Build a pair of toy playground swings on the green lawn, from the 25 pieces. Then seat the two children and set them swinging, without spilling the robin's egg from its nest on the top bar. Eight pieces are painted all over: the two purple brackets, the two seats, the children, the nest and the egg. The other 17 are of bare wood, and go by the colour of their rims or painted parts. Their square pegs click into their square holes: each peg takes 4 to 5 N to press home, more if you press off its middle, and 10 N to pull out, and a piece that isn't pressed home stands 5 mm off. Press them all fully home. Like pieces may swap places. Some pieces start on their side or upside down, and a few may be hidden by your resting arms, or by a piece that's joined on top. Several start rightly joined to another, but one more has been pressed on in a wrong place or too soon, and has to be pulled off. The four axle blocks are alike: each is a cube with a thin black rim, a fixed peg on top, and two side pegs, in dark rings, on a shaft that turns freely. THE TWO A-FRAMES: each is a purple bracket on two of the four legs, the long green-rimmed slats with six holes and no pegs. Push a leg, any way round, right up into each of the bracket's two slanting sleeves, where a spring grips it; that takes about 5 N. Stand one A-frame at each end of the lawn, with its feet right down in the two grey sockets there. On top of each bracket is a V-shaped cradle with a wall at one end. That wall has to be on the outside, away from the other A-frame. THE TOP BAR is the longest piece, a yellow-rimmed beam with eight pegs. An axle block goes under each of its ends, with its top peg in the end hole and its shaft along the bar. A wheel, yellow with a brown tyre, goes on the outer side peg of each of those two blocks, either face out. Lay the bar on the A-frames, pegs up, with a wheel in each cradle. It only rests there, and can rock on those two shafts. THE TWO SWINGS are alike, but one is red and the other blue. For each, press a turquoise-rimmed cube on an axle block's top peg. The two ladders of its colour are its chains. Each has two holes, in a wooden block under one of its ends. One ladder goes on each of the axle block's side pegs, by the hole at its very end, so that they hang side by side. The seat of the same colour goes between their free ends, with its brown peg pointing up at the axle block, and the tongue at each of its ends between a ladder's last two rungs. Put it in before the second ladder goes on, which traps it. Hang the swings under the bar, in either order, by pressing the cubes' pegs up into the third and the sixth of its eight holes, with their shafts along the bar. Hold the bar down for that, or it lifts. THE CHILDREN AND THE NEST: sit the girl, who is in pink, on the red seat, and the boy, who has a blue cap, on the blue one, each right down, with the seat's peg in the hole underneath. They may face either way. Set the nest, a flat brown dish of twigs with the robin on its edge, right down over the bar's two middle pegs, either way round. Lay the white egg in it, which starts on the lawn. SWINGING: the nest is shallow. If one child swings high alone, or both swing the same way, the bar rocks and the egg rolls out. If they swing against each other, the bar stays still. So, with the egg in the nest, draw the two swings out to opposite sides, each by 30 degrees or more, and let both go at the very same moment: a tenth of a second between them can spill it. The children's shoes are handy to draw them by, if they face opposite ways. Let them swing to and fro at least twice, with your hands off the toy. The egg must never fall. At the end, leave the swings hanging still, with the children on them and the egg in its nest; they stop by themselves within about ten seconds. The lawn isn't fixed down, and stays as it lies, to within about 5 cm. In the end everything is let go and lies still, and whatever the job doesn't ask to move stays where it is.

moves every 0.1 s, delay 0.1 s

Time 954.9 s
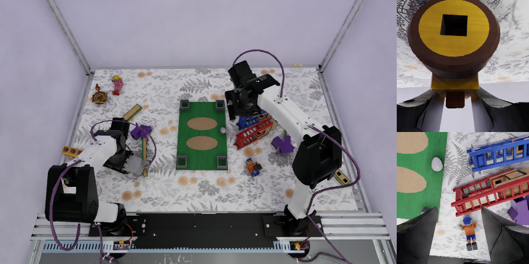C560 R534703382495592539598497519058 L406729348470595509474500404031

R482524505492497500500
R483520507494498501500
R482519509495497501500
R483521507494497501500
R486516505495498501500
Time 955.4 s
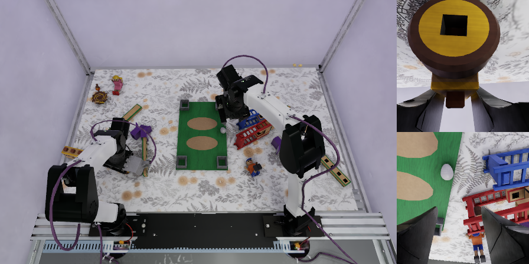C560 R528714384495595531597498523058 L406729348470595508473500404031

R488511505497498501500
R490507504498498501500
R491506504
R492507504498499501500
R493507503497499501500
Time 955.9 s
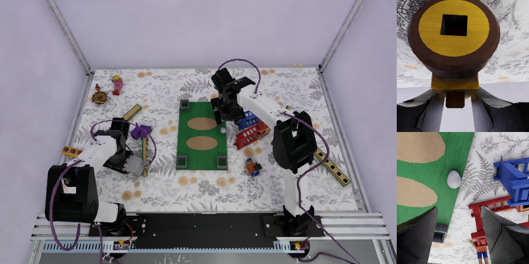C560 R525718385494596528597498525058 L406729348470595508473500404031

R494507503497499501500
R493507503497499501500
R494504502
R495502502
R496500501
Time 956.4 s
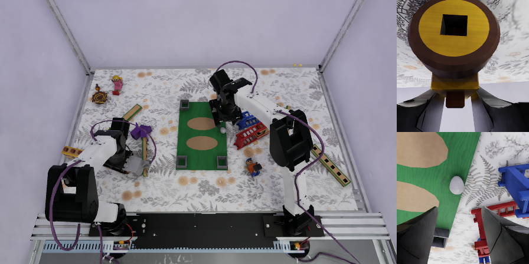C560 R524721386494596526597499525058 L406729348470595508473500404031

R497498501
R497498501
R498498501
R498499501
R498499500
R498499500
R498499500
R498499500
R498499500
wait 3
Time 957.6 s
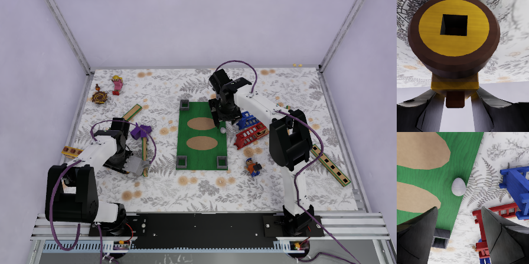C560 R523721386493596527597500525058 L406729348470595508473500404031

hold
R501500497
R502500497
R502500497
R501501498
